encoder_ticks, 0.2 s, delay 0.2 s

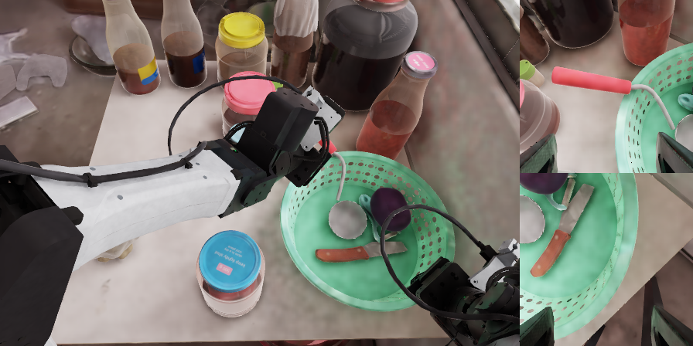R joints -46 37 30 -62 -14 7, 131 -296 185, 41 -8 -91, -71 -65 -26, 64. L joints -44 103 65 3 -8 8, 381 -117 239, 68 -47 -56, -66 -72 -19, 63. Camera -1 -13 718, 55 -4 -83, -2 -100 4
1527,2472,2391,1344,1893,2129,64,1546,3219,2793,2080,1962,2140,63

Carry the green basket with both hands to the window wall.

1522,2472,2410,1363,1892,2268,64,1564,3222,2786,1967,1989,2082,64
